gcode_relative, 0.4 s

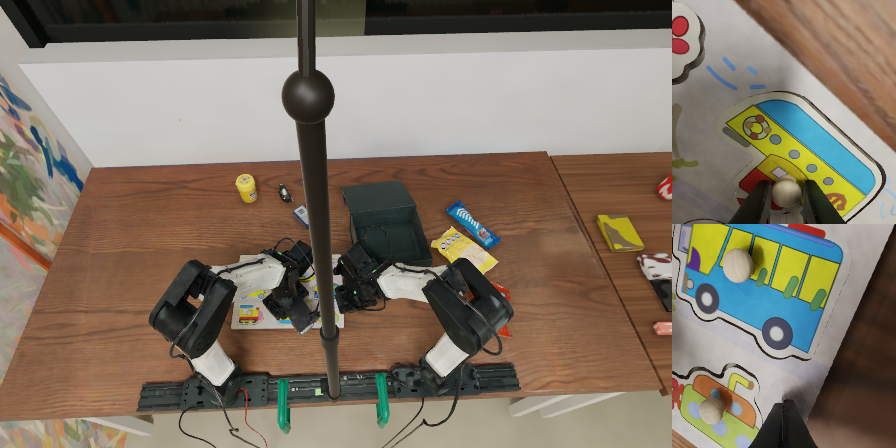R 206 -37 20, 10 42 -90, 29 -88 -38, 0. L 198 103 19, 0 -1 -100, -64 77 0, 16. Camera -199 1 997, 56 -3 -82, -5 -100 0

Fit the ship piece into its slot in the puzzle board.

T1 G91 G1 X0.0 Y0.0 Z0.0 A0.0 B0.0 C-0.2 S0.0
T2 G91 G1 X7.7 Y-5.0 Z22.7 A-1.8 B-2.1 C-0.1 S32.2
